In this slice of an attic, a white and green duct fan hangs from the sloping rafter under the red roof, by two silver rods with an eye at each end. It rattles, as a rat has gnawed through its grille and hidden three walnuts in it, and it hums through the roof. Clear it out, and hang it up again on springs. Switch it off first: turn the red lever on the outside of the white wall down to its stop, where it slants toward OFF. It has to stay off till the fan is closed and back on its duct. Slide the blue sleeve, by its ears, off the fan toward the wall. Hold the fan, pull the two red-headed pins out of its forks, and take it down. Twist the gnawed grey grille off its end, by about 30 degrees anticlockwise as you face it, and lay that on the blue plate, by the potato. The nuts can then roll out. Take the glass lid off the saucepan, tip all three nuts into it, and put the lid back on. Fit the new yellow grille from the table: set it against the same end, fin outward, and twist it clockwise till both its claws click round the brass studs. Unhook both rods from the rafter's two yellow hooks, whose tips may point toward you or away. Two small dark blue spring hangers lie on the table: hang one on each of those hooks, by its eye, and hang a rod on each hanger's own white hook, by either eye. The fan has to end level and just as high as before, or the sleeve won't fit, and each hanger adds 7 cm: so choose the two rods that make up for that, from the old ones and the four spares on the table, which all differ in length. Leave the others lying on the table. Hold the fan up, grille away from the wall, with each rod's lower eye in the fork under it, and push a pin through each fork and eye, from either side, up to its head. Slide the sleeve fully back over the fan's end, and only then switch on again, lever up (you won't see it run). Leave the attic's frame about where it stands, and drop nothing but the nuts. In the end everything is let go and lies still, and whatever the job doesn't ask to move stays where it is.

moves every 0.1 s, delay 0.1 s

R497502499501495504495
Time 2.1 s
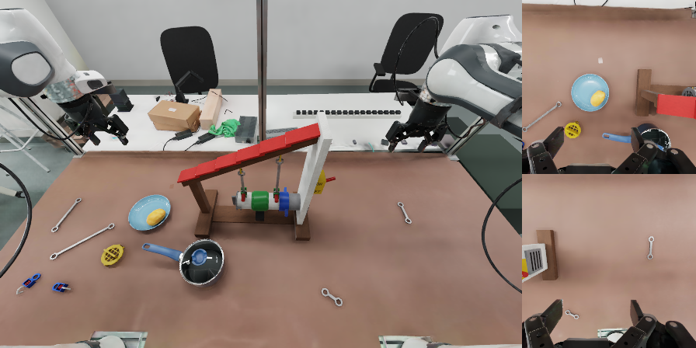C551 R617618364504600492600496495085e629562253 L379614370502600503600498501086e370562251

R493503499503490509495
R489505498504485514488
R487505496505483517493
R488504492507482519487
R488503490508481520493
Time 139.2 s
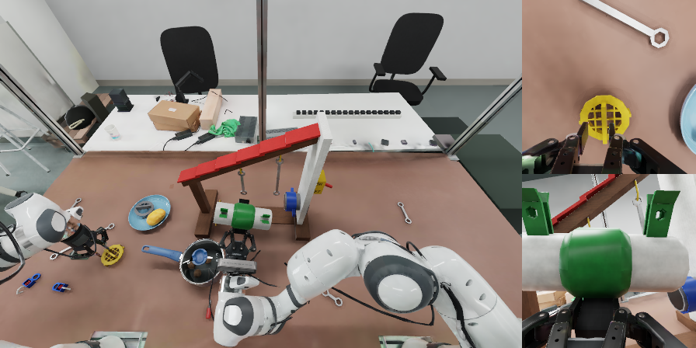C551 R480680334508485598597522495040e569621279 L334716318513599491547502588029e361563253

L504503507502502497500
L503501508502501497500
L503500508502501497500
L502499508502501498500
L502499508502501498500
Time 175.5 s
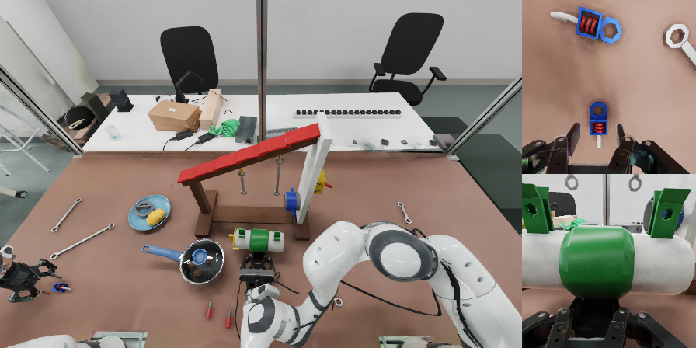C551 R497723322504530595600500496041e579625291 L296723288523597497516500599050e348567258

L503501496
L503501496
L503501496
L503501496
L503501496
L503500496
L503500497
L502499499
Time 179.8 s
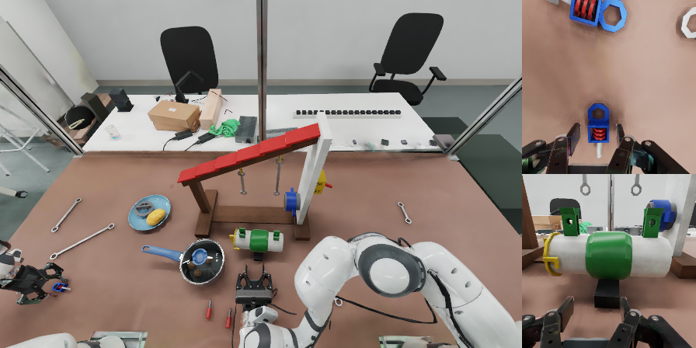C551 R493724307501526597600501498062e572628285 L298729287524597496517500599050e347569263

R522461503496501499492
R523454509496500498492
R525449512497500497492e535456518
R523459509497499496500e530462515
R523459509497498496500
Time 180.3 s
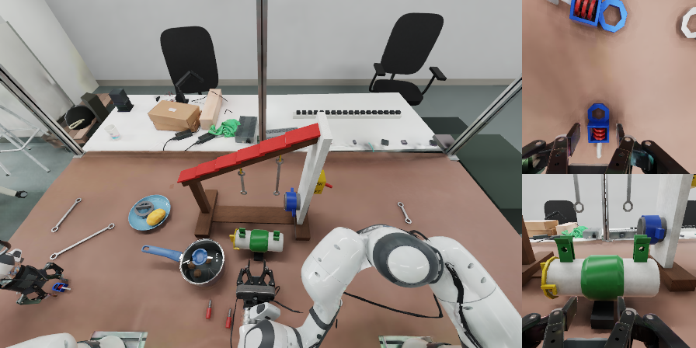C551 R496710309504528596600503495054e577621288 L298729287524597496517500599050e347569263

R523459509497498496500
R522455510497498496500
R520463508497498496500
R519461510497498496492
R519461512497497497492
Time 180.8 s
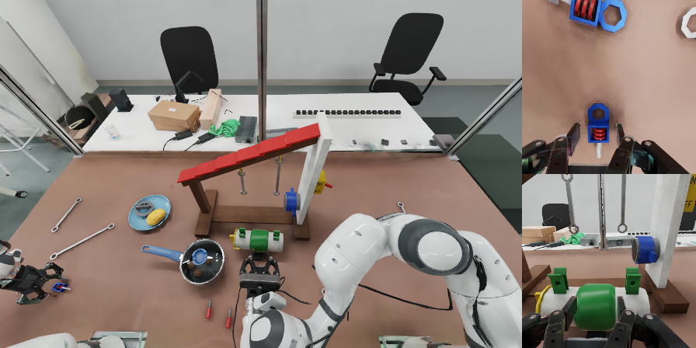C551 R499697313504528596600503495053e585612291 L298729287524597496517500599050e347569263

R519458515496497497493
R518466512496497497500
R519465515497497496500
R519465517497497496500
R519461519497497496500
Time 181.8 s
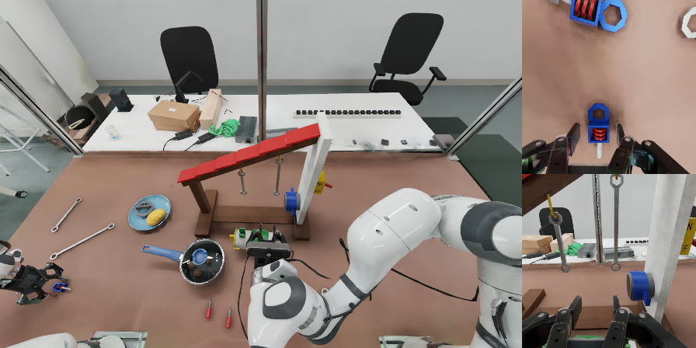C551 R505671328504531595600503494041e605596293 L298729287524597496517500599050e347569263

R516468520498497497500
R516467521498497497500
R517465524498498497500
R516472518498498496500
R516471519498498496500
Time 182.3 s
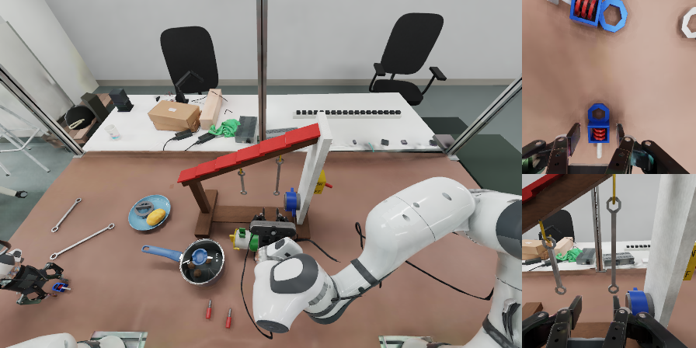C551 R508659338504532595600503495041e614591292 L298729287524597496517500599050e347569263

R514470520498498497500
R514465524499498497500
R512470520499499497500
R511470522499499497494
R510472520498499497494
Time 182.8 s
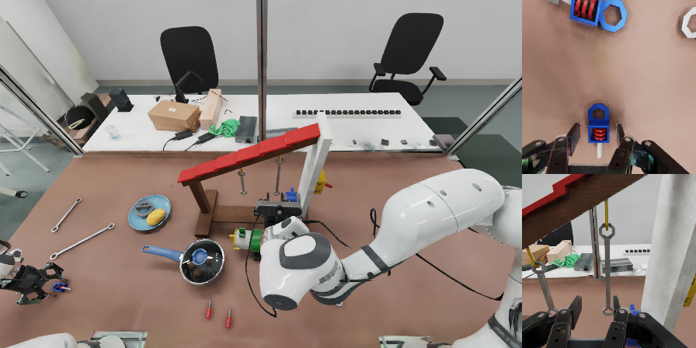C551 R512649347504533594600502495041e623588291 L298729287524597496517500599050e347569263

R509472520498498497495
R509474518498498497500
R508483516499498497500
R507491514499499497500
R505496512
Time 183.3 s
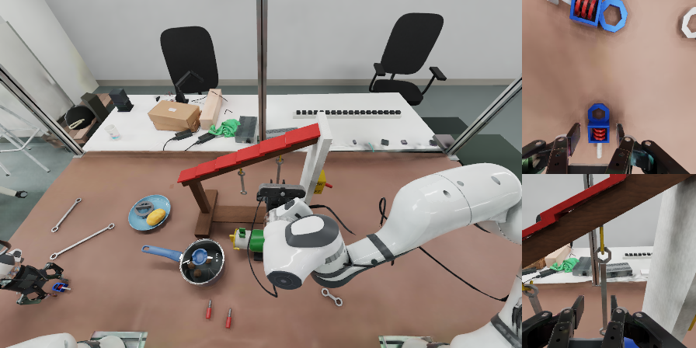C551 R514642354504534594600502495036e627587291 L298729287524597496517500599050e347569263

R504498511
R503499511
R502498509500498498500
R502498510500498498500
R501497510500498498500
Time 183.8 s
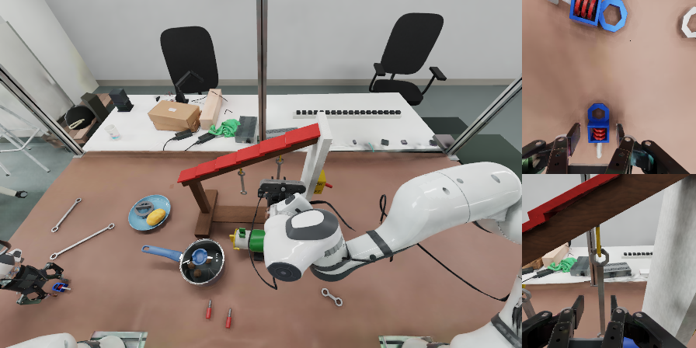C551 R515642357504535594600502495036e628587291 L298729287524597496517500599050e347569263

R501498511501498498500
R501497509501497498500
R500496506501497498500
R500495504501497498500
R500495504501497498500
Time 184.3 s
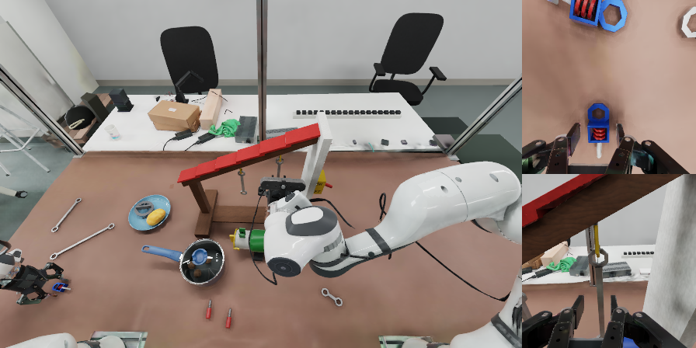C551 R515643360505535594600502494036e628587291 L298729287524597496517500599050e347569263

R500495504501497498500
R500495504501497498500
R501495504501497498500
R501495504501497497500
R502494503501498498500
R502494503
R501494502
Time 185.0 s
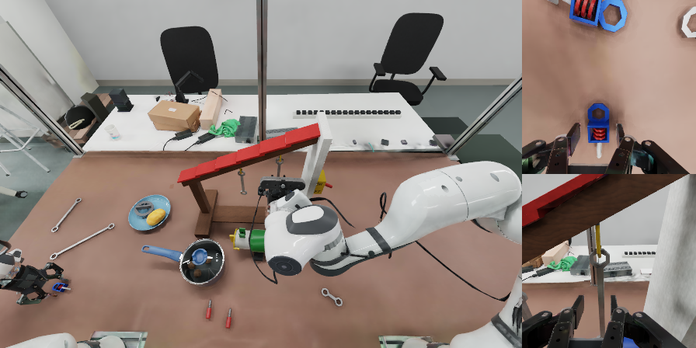C551 R515643360504536593600501495036e628587291 L298729287524597496517500599050e347569263

R501495502
R502495502
R502496505 L500500500500500500460
R502498509 L500500500500500500460
R502499513 L500500500500500500460
R502501516 L500500500500500500469
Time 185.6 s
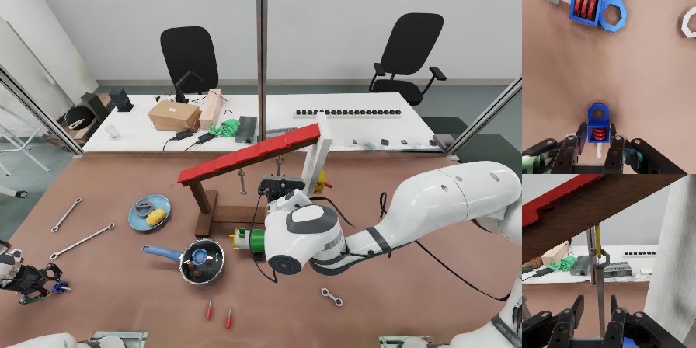C551 R515644361504535593600501495036e628587292 L298729287524597496517500599030e347569263

R502501516 L500500500500500500473
R501502515501497499500 L500500500500500500473
R501501513 L500494500500500500473
R501501511 L500489500
R501501510 L500485500
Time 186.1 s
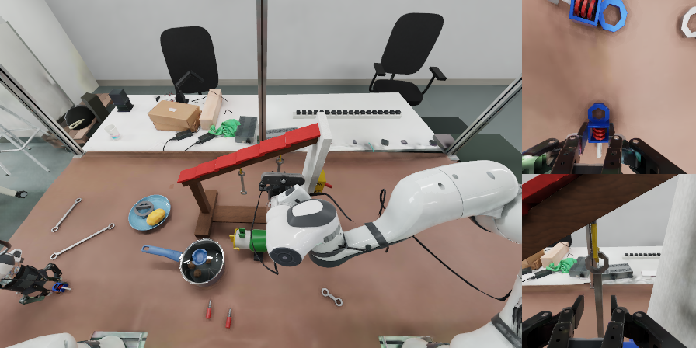C551 R516645366503534594600501496036e628588292 L298729287524597496517500599028e347569263

R501501508 L500483499
R500501506 L501483499
R500500504 L502482499
R499500502 L504480499
R499499502 L504479499
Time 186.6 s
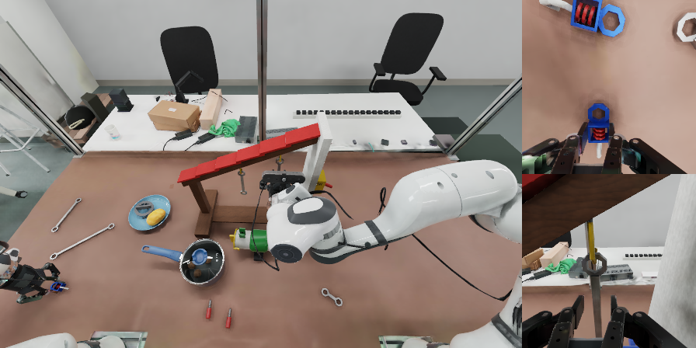C551 R516645368503534594600501496036e629588292 L297728287524597497517499598028e347569262

L505478500
L506481500
L506484499
L507487498
L507489497
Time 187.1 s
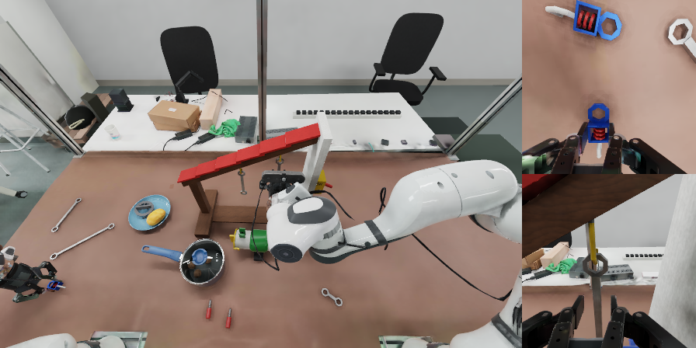C551 R516645368503534594600501497036e629588292 L296724288524597497517499598028e348567259

L507490497
L507490497
L507490497
L507490497
R500500498 L507490497
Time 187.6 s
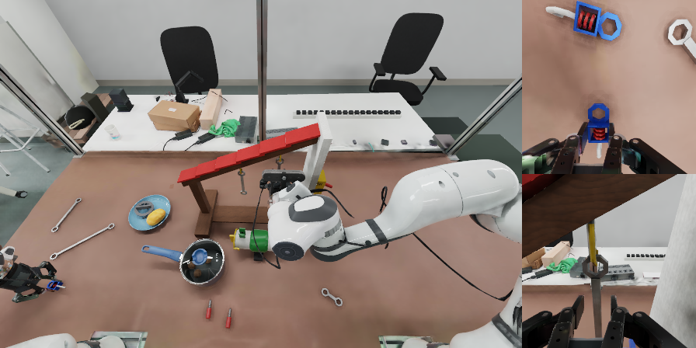C551 R516645369502534594600500498036e629588292 L296724287524597497517499599028e348567259

R500500498 L507491498
R500500498 L507492500
R500500498 L505495500
L502497500
hold
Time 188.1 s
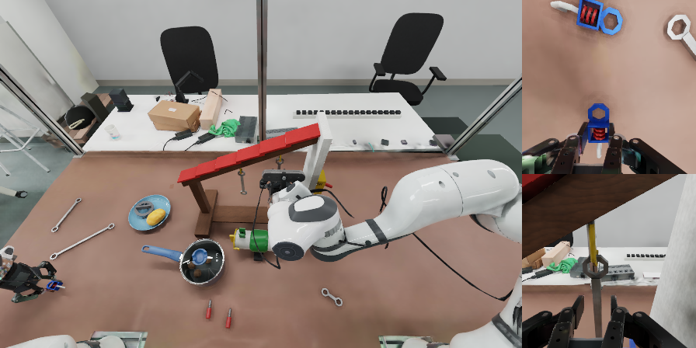C551 R516645369502534594600500498036e629588292 L298722287524597497517499599028e349566256

hold
hold
hold
hold
hold
hold
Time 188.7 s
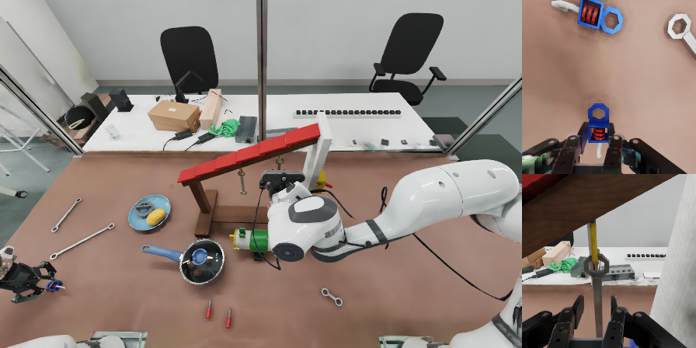C551 R516645368502534594600500498036e629588292 L298722287524597496517500599028e349566255

R501500500500501501464 L513495504499504502490
R501500500500501501464 L527491508498507504490
R501500500500501501466 L526491509499506503490
R501500500500501501481 L533489514500507504490
R501500500500501501490 L535487513500508505490
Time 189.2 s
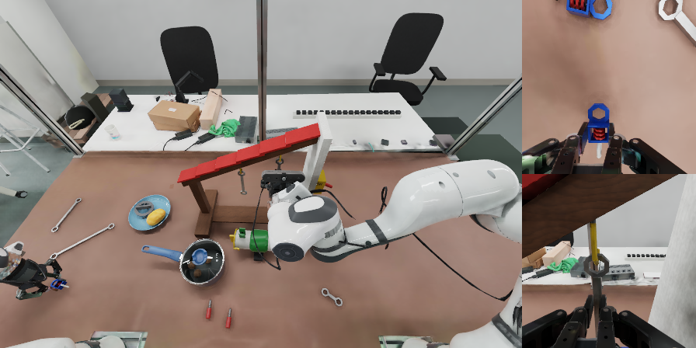C551 R516645368502534594600500498010e629588292 L304720288522597491523504597028e352564251

R501500500500501501490 L539486513500509506490
R501500500500501501490 L533489513501507504490
L535488514502507504490
L536488514501508504490
L540486515500510506490
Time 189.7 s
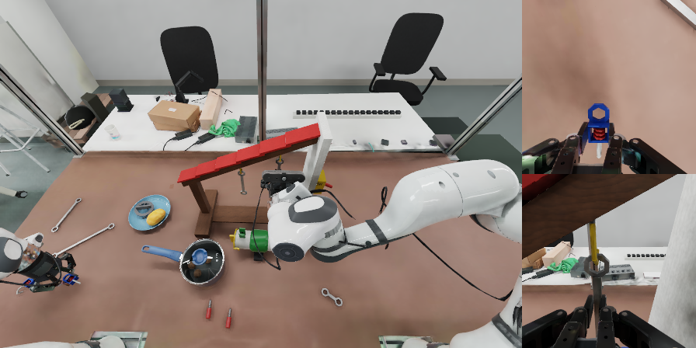C551 R516645368502534594600501498010e629588292 L317715291515598487532508594028e356561240

L534489514500508504490
R501497501 L536487513500508504490
R501495501500501499490 L537487512499509504490
R501492502 L541485512498510505490
R500492502 L534487510498508504490
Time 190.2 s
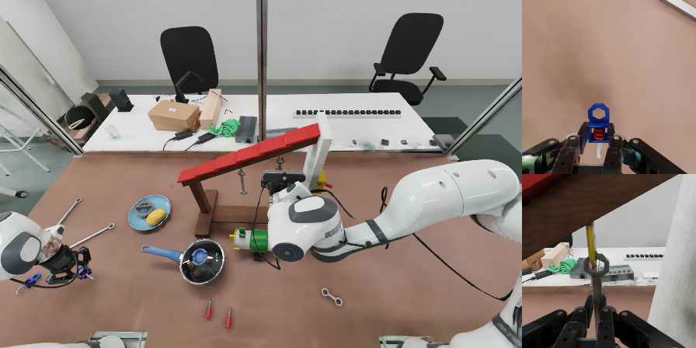C551 R516645368502534594600501497010e629588292 L330711296507599485542510590028e359560231

R499492505 L536486510498508505490
R499492509 L536486509499508505490
R499491512 L541485511499510506490
R499491512 L534487508499508505490
R499492517 L535486509499508505490
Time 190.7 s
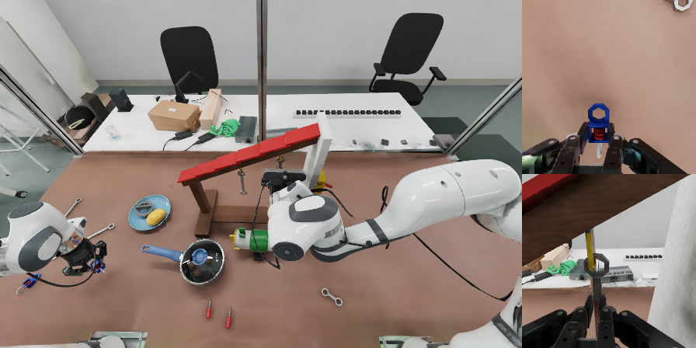C551 R516643369503534594600502496010e630588292 L343707300500599484550514585028e362560226

R499492523 L536486509499509506490
R499493528 L540485511499510507490
R498494526 L533488509499508506490
R496507520 L534487510499508506490
R495517514499498498490 L534486511499509506490
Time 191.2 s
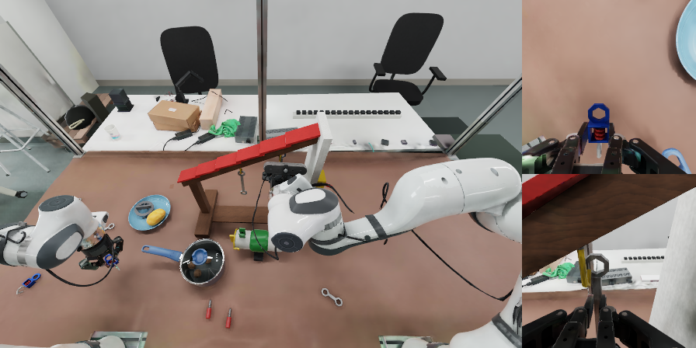C551 R518641373505533594600502494010e630589293 L358702304490598486559518579028e364560222

R492525509499497498490 L539483514499510507490
R490523506499497498490 L532485513499508506490
R489522497499497499490 L535485514500508506490
R488520489499497500490 L537485515500508507490
R489520483 L541484516500509507490
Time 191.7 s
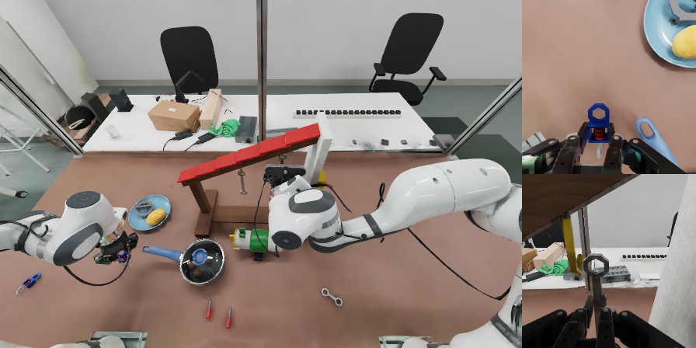C551 R519648375505534594600500495010e629591294 L371698307482598489565521573028e366560221

R491515485 L534486514500508506490
R494511480 L536487515500509506490
R495506474 L538488515500509507490
R496502468 L543487516501510508490
R496500472 L538491514500508507490
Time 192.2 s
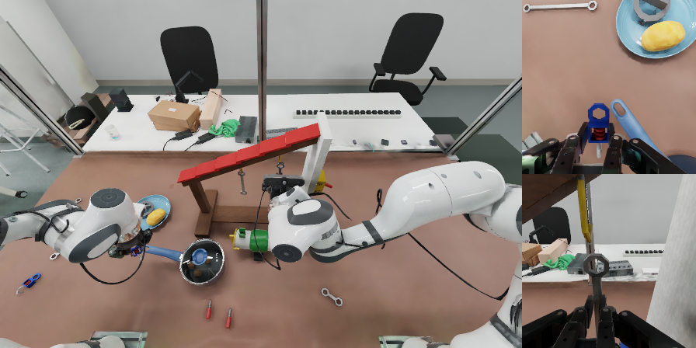C551 R517652368503535594600501497010e629591294 L383692311474596496570522567028e368560220

R499497468500500499490 L541492515500508506490
R503495466498500499490 L543494516499508506490
R505494461496501498490 L547494518500509507490
R506494468497501498490 L541498516499508506490
R512488468494501498490 L544498516499508506490
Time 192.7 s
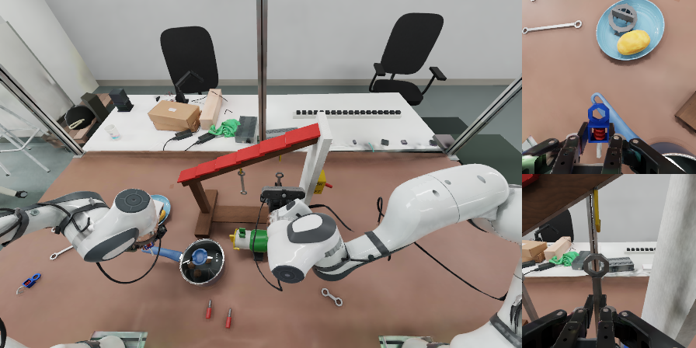C551 R515651356502536593600501498010e629589293 L396686315466594506575523562028e370560221

R518484467491501498490 L546498516499508506490
R522478463488501498490e525478481 L551496517500509507490
R519480471491500497490e521480482 L545499514499507505490
R520481470490499496490 L547499514500508505490
R521484468489499496490 L548499515500508505490
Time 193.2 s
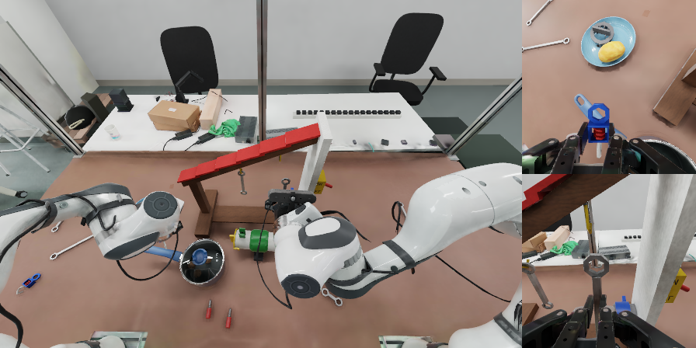C551 R519645344502547588600504496010e635586290 L409681319461591515579525556028e373560225

R523483463487499496490 L552498516501509506490
R518486470489499496490 L546501512500507505490
R522493472487499497490 L549501512500508504490
R526501473484498497490 L551501513501508504490
R531505471481498498490 L554499515502509504490
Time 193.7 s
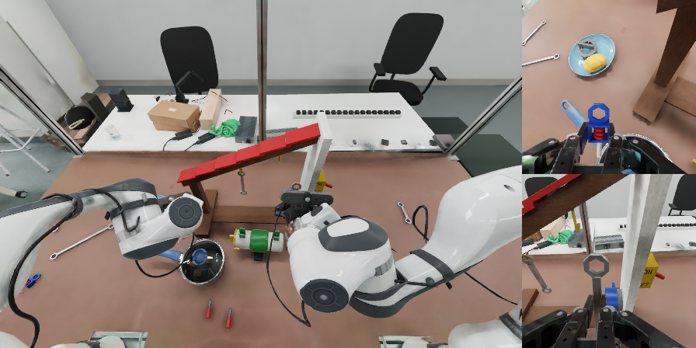C551 R527639333503557582600502495010e643584287 L422676324458587527583525550028e377560230

R525505477483497499490 L547502511500507504490
R528512480483497499490 L549503511501507503490
R531520483482497499490 L551503512501508503490
R536526482480497499490 L555501514502509503490
R528521485483497500490 L548504510501507503490
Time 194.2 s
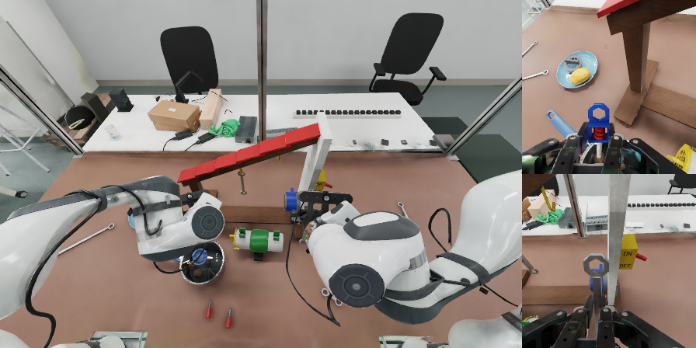C551 R538642326505570571600500494010e654588288 L436671328458582539587523544028e380560235

R529522486484496501490 L550504510501507503490
R531524486483496501490 L552504511502508502490
R534528485482496500490 L556503513503509502490
R527523487485496500490 L548506509501507502490
R528523487485496501490 L549506509501507501490
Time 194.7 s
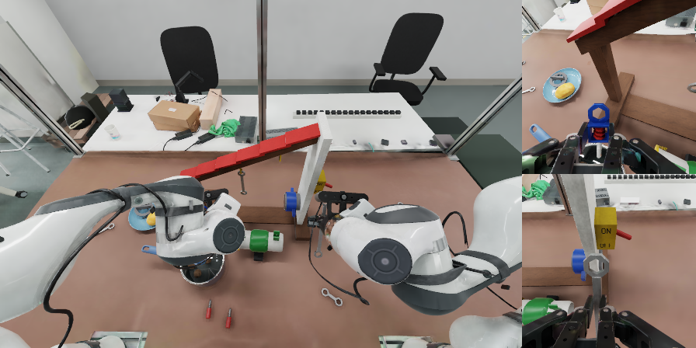C551 R551651323505581559600499493010e667597289 L450665333461576552590521537028e384562240

R529524486484496501490 L552506510502508501490
R532527485482496501490 L556504512503509501490
R525521487485496501490 L548507508501507501490
R527523487484496502490 L550508508501507500490
R528525486483496502490e533541493 L551507510502508500490
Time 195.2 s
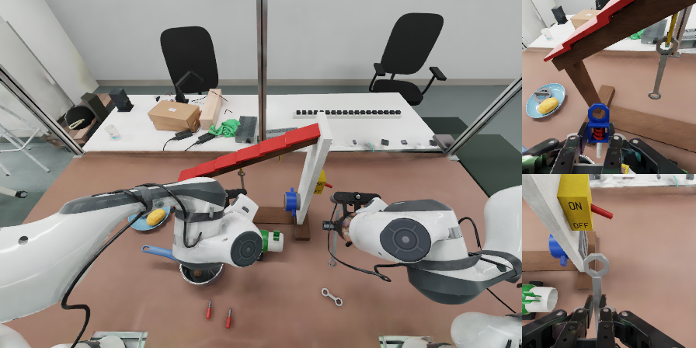C551 R563659320505588547600499493010e679607287 L464660337467570563594518530028e389563244

R531530485482496502490 L556505512504509500490
R524525486484495502490 L548509509502507500490
R523527487483495503490 L550510509502507499490
R524529487482495503490e528528481 L551509510502507498490
R528533488481496502490e529523476 L555507512503509498490
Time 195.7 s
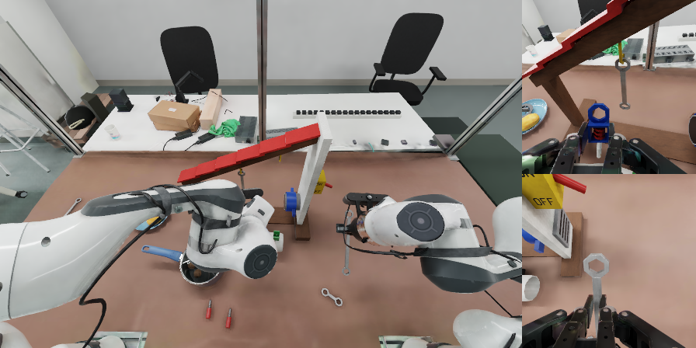C551 R575668318504594534600498493010e690618282 L477655341475563574597513522028e393565248

R521526490484496502490 L548510509501507498490
R518528494484496504490 L550511509501508498490
R515530497483496504490 L553511511502509497490
R516535499481496505490e515507481 L558510513503510496490
R509529498483496505490e511500484 L550514510501508496490
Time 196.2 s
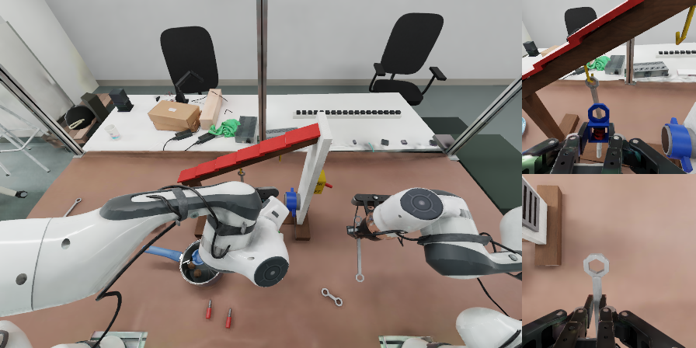C551 R588679318506598518600496493010e698624274 L491650345485554583599508513028e396567252

R508529505483497506490 L550515512500508496490
R508529512483497504490 L551514515501509496490
R509534517482497504490 L554512518502510496490
R503528515484497504490e494492506 L546515515501508497490
R501529517484497504490e491491510 L538519520500506498490
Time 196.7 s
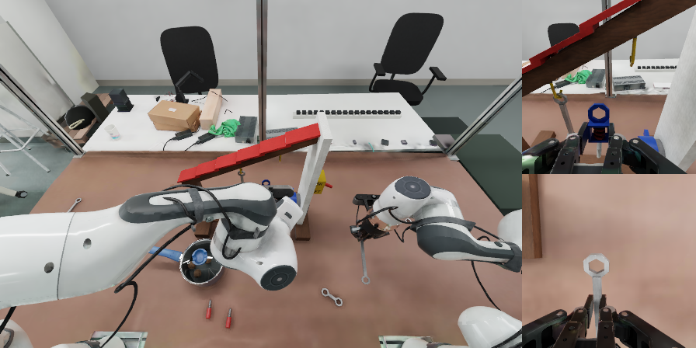C551 R595691321503600501600497494010e701627270 L505645349497546589600502503028e400570256

R501530519484497504490 L531521525500505499490
R504533524484497502490 L528522532500504499490
R501527521487498501490 L525523527499503499490
R499528523487498501490 L521525530499502499490
R499529524486497502490 L519525532499502500490
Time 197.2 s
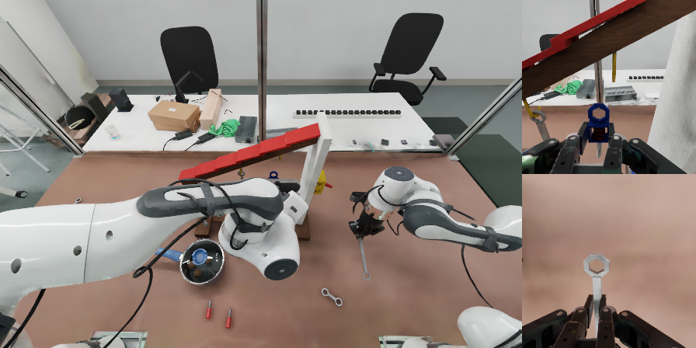C551 R600703327500599485600499495010e700631273 L511643357501539592600500499028e404574260

R501532525485497502490e476491529 L518525534499502500490
R502537525485497502490e475493529 L517525541500502500490
R503540524486498501490 L516524547501501500490
R500529519490498501490 L516525537
R496526512493498501490 L516518531502501500490
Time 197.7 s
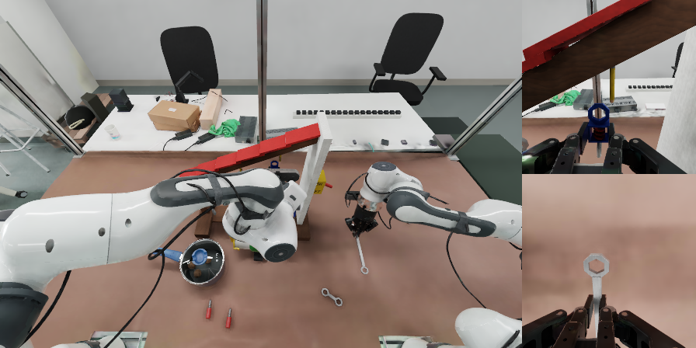C551 R604716334499595470600499495010e695634280 L512641369502533595600500498028e406577264

R493525507496498501490 L517509525505502500490
R492522503497498502490e488487511 L516499518508502500490
R493521502498497502490e490486509 L514496512508501500490
R495514503499497501490 L512503507504500501490
R498507504 L510504505504499501490
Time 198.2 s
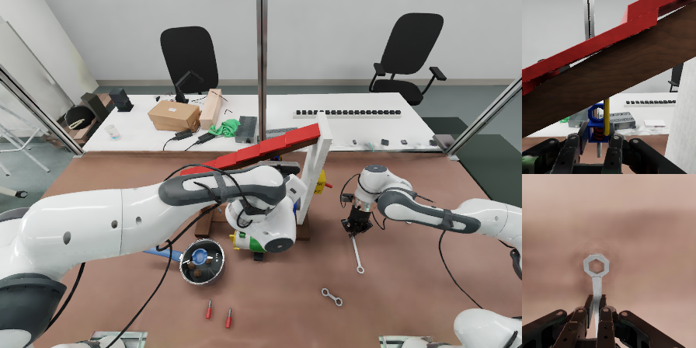C551 R603725336498594466600500495010e693636283 L514635376504521598600499496028e408579266

R499502505 L508505505503499501490
R499501505 L506506505503499501490
R499501505 L505510505
R499501503 L504512502
R501500502 L504512500500499502490
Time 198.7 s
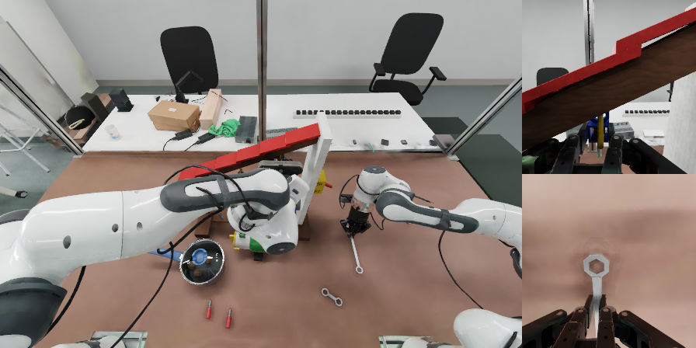C551 R602726336498594466600501496010e692634284 L515631376504514599600498496028e409580266

R502499502e495484502 L503512498
R502499500e498488500 L503513495
R502499499 L502515494
R502500499 L501516493
R501500498 L500518495498499502490
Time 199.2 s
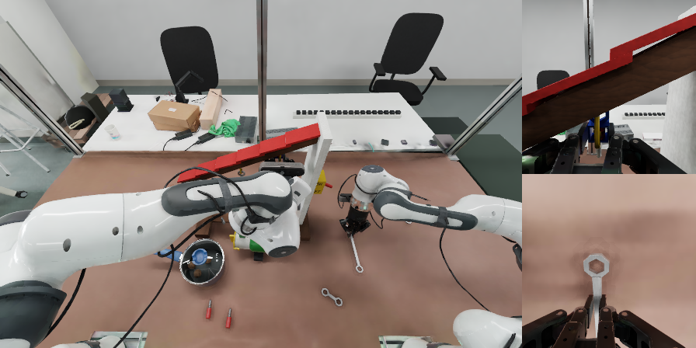C551 R602726337500594466600499497010e690630285 L516629375504512599600498496028e410579265

R500500498 L499519496498499502490
R500500497 L498520498497499502490
R500500498 L498521499497499502490
R500500498 L499521499497499502490
R500500498 L499521499497499502490
R500500498 L499521499497499502490
R500500498 L499521499497499503490
L499521499497499503490
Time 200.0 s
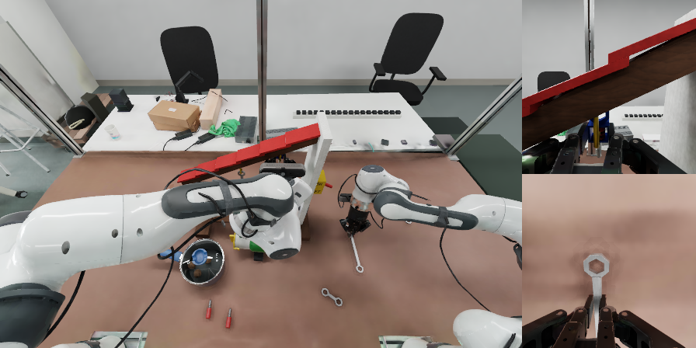C551 R602726337500594466600499497010e690630285 L516628374504511599600498496028e410579265

L499520499497500502490
L500518500497500502490
L501517500497500502490
L501516500497500501490
L501515500497500501490
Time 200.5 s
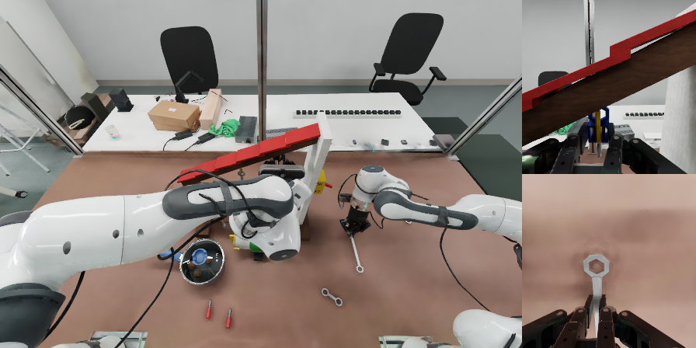C551 R602726337499594466600500497010e690630285 L516630374504512599600499497028e410579265

L501516500497500501490
L501516500497500501490
L501515500497500501490
L501516500497500501490
L501516500497500501490
L501516500497500501490
L501516500497500502490
R500504499 L501514497497500501490
R500507499 L502511494496499501490
R500510499 L502511494496499500490
R500511500 L502511494496499500490
R499508501501500500522 L502511494496499500490
